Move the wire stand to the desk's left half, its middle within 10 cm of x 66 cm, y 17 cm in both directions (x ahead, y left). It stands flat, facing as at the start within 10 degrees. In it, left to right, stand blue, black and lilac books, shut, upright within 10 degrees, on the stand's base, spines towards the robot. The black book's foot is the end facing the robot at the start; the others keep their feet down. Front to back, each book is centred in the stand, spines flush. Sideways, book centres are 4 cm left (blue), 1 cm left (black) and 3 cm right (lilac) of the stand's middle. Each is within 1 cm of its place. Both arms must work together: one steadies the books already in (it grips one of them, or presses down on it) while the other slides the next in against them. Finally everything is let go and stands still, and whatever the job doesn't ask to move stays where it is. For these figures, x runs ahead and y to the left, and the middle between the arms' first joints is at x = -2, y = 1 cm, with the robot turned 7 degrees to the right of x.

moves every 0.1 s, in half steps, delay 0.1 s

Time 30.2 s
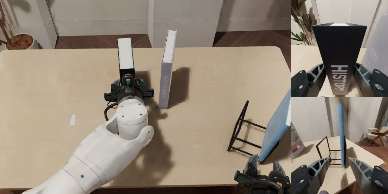C553 R578680333535528589592505462051e597614229 L480678401490538592599499511046e439646280

R510512495501506494500 L498510500
R510514495501506494500 L498510500
R510514495501504494500 L496512498
R508510497 L496512498
R504506498 L496510498500500502519
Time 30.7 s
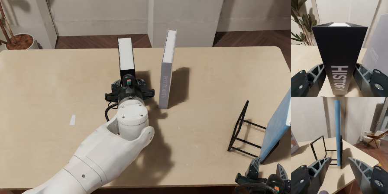C553 R580682332539525588591501459051e597616230 L481679401490537592599499511046e440646280

L496510498500500502519
L494510497498500502516
L494506499
L494504501
L496504500
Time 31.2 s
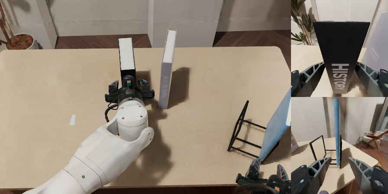C553 R581682332539525588591501459051e596617231 L480680401490538592599499511064e439646280

hold
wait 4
R510508525
R520514546
R517504537
R515502531
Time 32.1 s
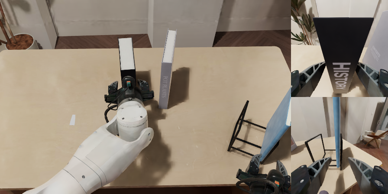C553 R583685338539526588591501459051e595619232 L480680401490538592599500511064e439646280

R515506533
R517504535500502500500
R512502525
R508498521
R508500519
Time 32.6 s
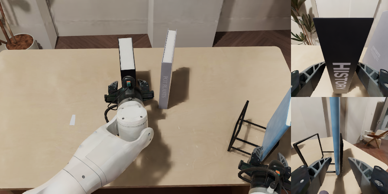C553 R586687345540527588591502458051e594621235 L480680401490538592599500511064e439646280

R508500517
R507500515
R507500515
R505498516
R505498514
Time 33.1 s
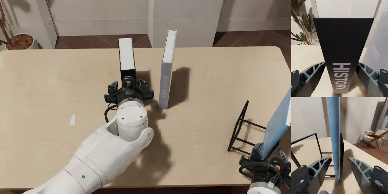C553 R587688348540526588591502458051e593623237 L480680401490538592599500511064e439646280

R505498510500500500460
R502498504500500500460
R500496502500500500464
R502496502500500500482
R500496502500500500482
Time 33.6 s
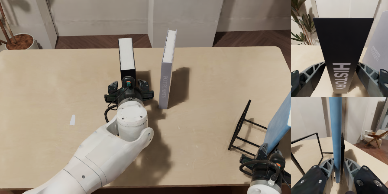C553 R588688349540527588591502458019e593623237 L480680401490538592599500511064e439646280

R500496502500500498482
hold
hold
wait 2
R496472500 L504492472
R492448501 L505484443
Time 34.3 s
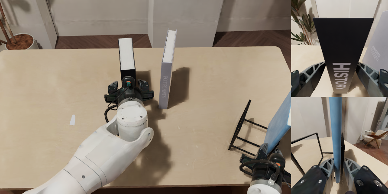C553 R587687348540528587591500458019e593623237 L480679399489537592599500512064e438648278

R468454503502496502490 L510486429
R442474501502494502490 L506488429
R428490498502492500490 L488488435502504500500
R424496499502492500490 L469488440
R425500496500492502490 L446492456502506500480
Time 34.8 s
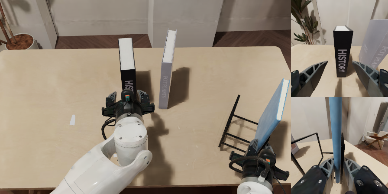C553 R573680348536527590593500463019e593623238 L477674382492536593600500509060e426656267

R425500496500492502490 L439492469504508498480
R427500496500492500490 L428496474504506500490e430514456
R425500496500492500490 L432496474504508500500e434510453
R425500496500492502490 L430496474504506500500
R426500498500492502490e479536508 L430494474504506500500
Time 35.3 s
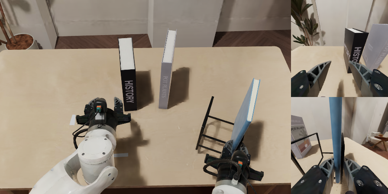C553 R554680347530527592595500469019e589629242 L460672376498532595600499502045e409658257

R426500498500492500490e475538508 L432494474502508500500
R427500496500494502490 L430494474502506500500
R427500496502494502490 L430492476504506500500
R425500496502492502490 L432494474504508500500
R426502498500492500490 L428494474504508502500
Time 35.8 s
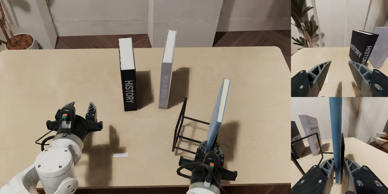C553 R538680346525526593597501474019e583637245 L445670370505529595600499495045e393654248

R428500498500492500490 L430494474504506502500
R426498500500492502490e462540505 L430494474504506502500e446466452
R430498500500494500490e460542501 L432494474502508500500
R430502498500494502490 L428494474502506500500
R430500498500494500490 L428492476504506502500
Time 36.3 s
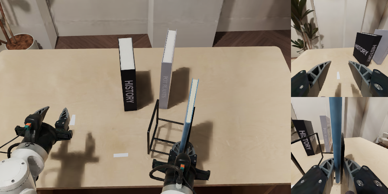C553 R519680346519526595598501481019e574645247 L428668364512526596599499488045e378644237

R430500498500494500490 L438496475502506502500
R428498500502492500490e454534502 L444498479502506502500
R430498500502492500490e451536496 L458498483
R429504496498494502490 L465500487500502502500
R430502498500494502490 L473498488
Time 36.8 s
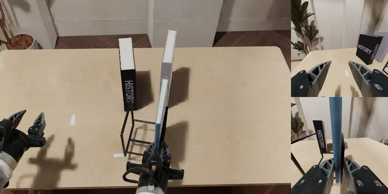C553 R501680345513527596599500487019e563652249 L415666360516523596599499484045e369633230

R428498498500494500490 L471498488502504500500
R430498502500494500490e446528497 L473498488
R428496504502492500490e443530491 L471502490e493484485
R432504506500494500490 L481500492500502502500e497492486
R431502512500494500490 L483500493
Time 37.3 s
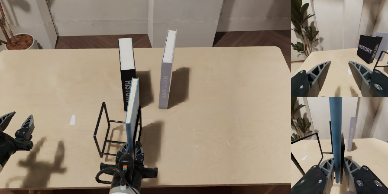C553 R481681346506526596600500493019e548658252 L409666357518522596598500481045e366627227

R432498524500494500490 L486502495
R434496532500494500490e441508513 L488500495500502500500
R441496539e441504513 L488500495
R447500543500496502490 L488500495
R450498548 L488500495
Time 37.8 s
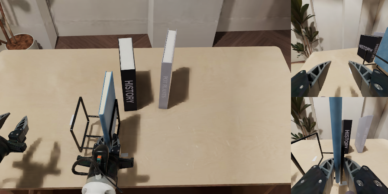C553 R466681355502527596600500498019e534658257 L406665356519522596598500480045e365624226

R452494552502496500490 L488500495502502500500
R454494550 L490500495
R466498545502498500490 L490502495
R471498535 L492500497
R482510522 L496500498
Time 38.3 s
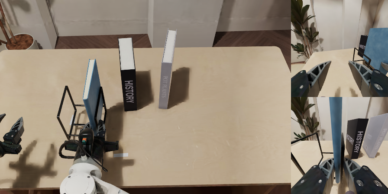C553 R457681365499526597600499501019e525656262 L404665355520521596598500480045e364623225

R487516513500498502490
R493518507
R492512505
R492510503
R496510502
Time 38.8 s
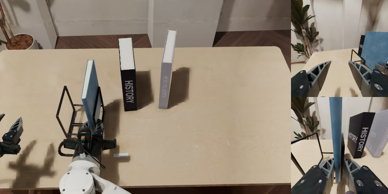C553 R455686367499527596600500501019e522655263 L404665355520521596598500480045e364623225

R496510500
R494510499
R494510499
R496506498500500500527
R496502496500500500527
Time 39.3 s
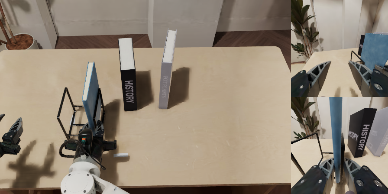C553 R455688368499526597600500501024e521655263 L404665355520521596598500480045e364623225

R498502496500500500521
R498504498
R498506498
R498506496
R500504498
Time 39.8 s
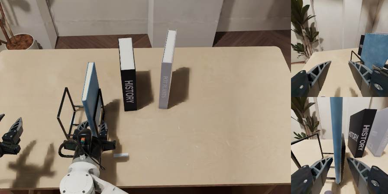C553 R455688368499526597600500501045e522655262 L404665355520521596598500480045e364623225

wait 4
R500494474
R501486446
R501482436
R503480438
R520470456496498500525
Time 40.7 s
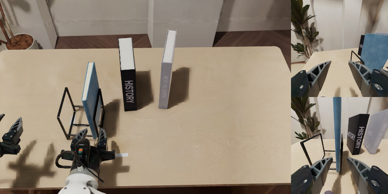C553 R456685356499526597600500501045e527658259 L404665355520521596598500480045e364623225

R536462475494496501525
R548454498496498500514
R551456506494498501500e545500490
R551452512494498501500e542498492
R553454511494500503500
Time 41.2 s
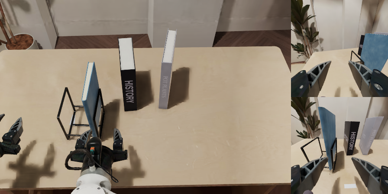C553 R468674354496533594600499504070e539658256 L404665355520521596598500480045e364624225

R553454513496500500500 L526500498
R554452515496498500500 L550498494500496500500
R552450518496498500500 L566496492500494498500
R552448520496498500500 L568494494500496498500
R545450530494498501500 L568494494500496498500
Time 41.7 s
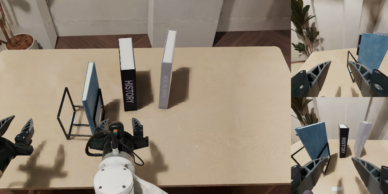C553 R479665357495538592600500506070e547656257 L414665354516522596599501483045e367629226

R542452541494498499500 L566494494500494498500
R529456552494498499500 L568494494
R519460559494498501500e485484533 L568492494500496498500
R506468566494500501500e473482538 L566494494500494500500e543558510
R500478566494500501500 L570494494500496498500
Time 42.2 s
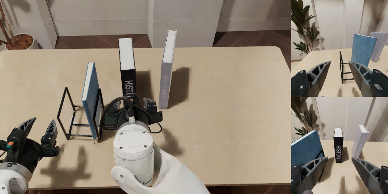C553 R485657370493546589600500508070e548651264 L430664352511522597599502489045e374640228

R494480567494498499500 L568494494500494496500
R494480567494498499500 L568492494
R491480563494498499500 L564494495500496498500
R494484553 L552496496
R496486543496500500500 L546496496500498498500
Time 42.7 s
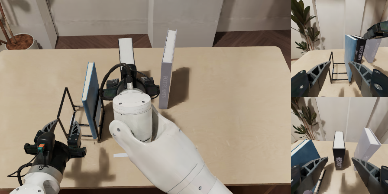C553 R482654386491551585599500511070e541643275 L446663350506523597600500494045e386652232

R498492524 L526496498
R498490520 L520498500
R496494520498500498500 L520498500500498500500
R498492520 L522500498
R498492518 L520498498
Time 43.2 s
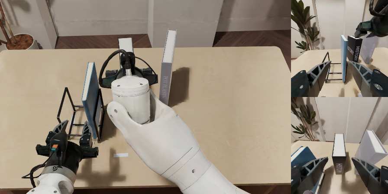C553 R482653390491553584599500511070e539639279 L451663350505523597600500495045e390655234

R497494516498498500500e501478516 L516498499500498502500
R497492516e501476516 L514498501
R502490518 L516500501
R501496514 L514500501
R499496508 L508500499e516508499
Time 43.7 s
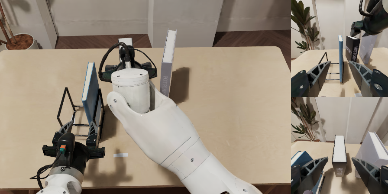C553 R481652394490554584599500512070e538636281 L454662350504523597600501496045e393657234

R500496504 Le512506497
R498494502
R498496500
R500496500
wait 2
R498508522 L502504526500498498500
R498520542 L502510552500496498500
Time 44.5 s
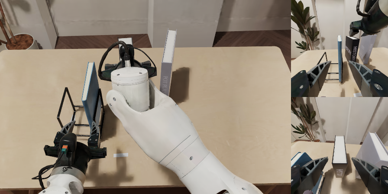C553 R480652396490553584599500512070e536634283 L455663351504523597600500496045e396658236

R500528548 L502510566
R500530548 L502510566500496500500
R499524540 L501506554
R501520530 L502504544
R502514520 L498504528
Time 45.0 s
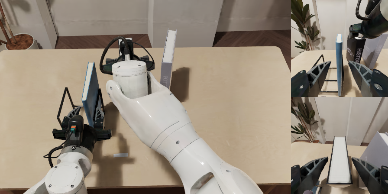C553 R480659407490553584599500512070e530629286 L455666366502523597600500498045e402660244

R501510514 L498502518
R501506508498500500460 L499500508500500500460
R500502502498500500460 L500498504500500500460
R500500500500500500460 L500498502500500500470
R500502498500500500460 L500498502500500500487
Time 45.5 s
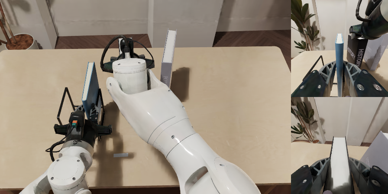C553 R480660409490554584599500512046e528627287 L455666367501523597600500498014e403660246

R500502498500500500460 L500498502500500500487
R500502500500500500460 L500498502500500498487
L496482500
L490468501
L462470499504500502490
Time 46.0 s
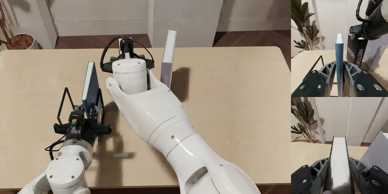C553 R480660408490554584599500512046e528627287 L454663367502524597600500498014e399659245

L436482499
L424494499502502502490
L424494499
L432498500e467484469
L446504499e478490474
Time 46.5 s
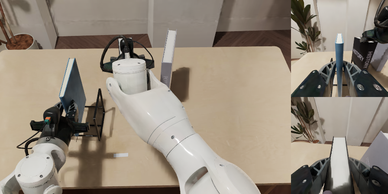C553 R480660409490554584599500512046e528627287 L437663367503523597600501496014e391655241

L470510499
L486512501
L498514500
L498514500
L500508500500502500532
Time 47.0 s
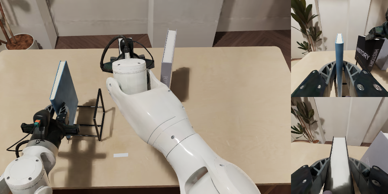C553 R480660409490554584599500512046e528627287 L434666367503523597600501497017e389654239

L500502500500502500532
L498500500500500500523
L498500498500500500505
hold
hold
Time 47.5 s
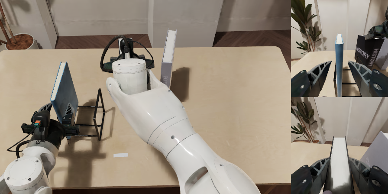C553 R480660409490554584599500512046e529626288 L434666367504523597600501496044e389654238

hold
R500474498
R498448496
R492418497 L500482478
R486398497 L500464454
R486392495504500504490 L499456444
R486394495 L499456444
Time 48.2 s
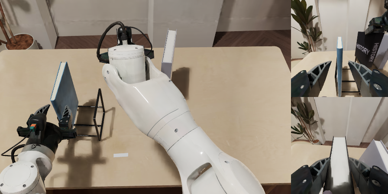C553 R480645406492556583599500510046e529623289 L434660360504523597600500496044e385651235

R479394492 L497450468496514502500
R477396488504500504490 L497446492492528505500e451456494
R472408480504502504490 L486442519495534508500e451448514
R468418475504502504490 L487450531495536508500
R459438467504502506490 L481452540495534510500
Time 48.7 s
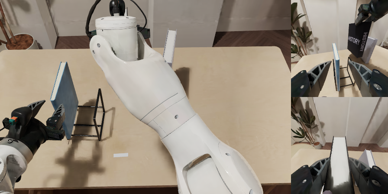C553 R475624401493555583600501508046e525619290 L435648359531530590594503467044e375640235

R457450464504504506490 L483454540493534509500
R450472456502502504490 L482460542493532509500
R448480454502502504490e484502497 L480464542495532508500
R448488452501504506490e486502497 L481476540493534509500
R452484454504504504490 L478482542493534509500
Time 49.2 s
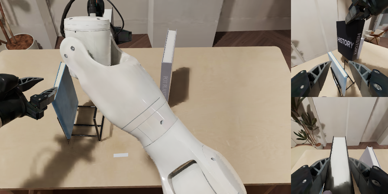C553 R465621392496555583600503503046e519620289 L433641366554539575579505440044e369628247

R448486450502504504490 L478488542491534507460
R448492450500504504490 L478494542491534507460
R450490456503502506490 L481496540492530505471
R461492461502502504490e488498497 L485496535494524504491
R469492469e492494501 L488496529496520504500
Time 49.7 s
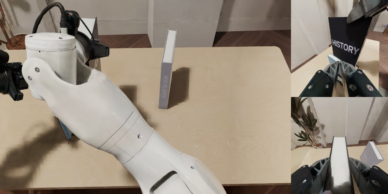C553 R454622380498556583600506498046e512623287 L428640375572548550555503417000e373622264

R483484485 L494496519498510500500
R483486485504500504490 L495496514498508500500
R483488483502502504490 L497502510496512502500
R478490482 L497498514498510502500
R483490485e498488504 L497498514498508502500
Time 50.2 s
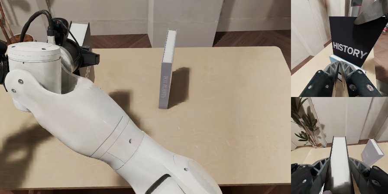C553 R450621376499555583600507497046e511622287 L427640378575550542548502412000e377619272

R487492487502502502490e503488506 L497500512498508502500
R491484491 L499498510498508500500
R489486489 L499498510498508500500
R487488489 L499500510498506502500
R490488495 L501498506
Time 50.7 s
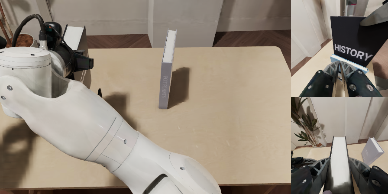C553 R448621374500555583600507496046e510621287 L426640380578552536541501409000e381616278

R494490497e504490506
R496490498e504490506
R500486502
R500488500
R498492498
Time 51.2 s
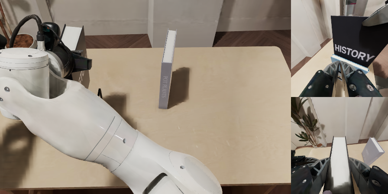C553 R448620374499555584600507496046e510620288 L426640380578552536541501409000e381616279

R498494498
hold
hold
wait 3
L519516508
L540532517
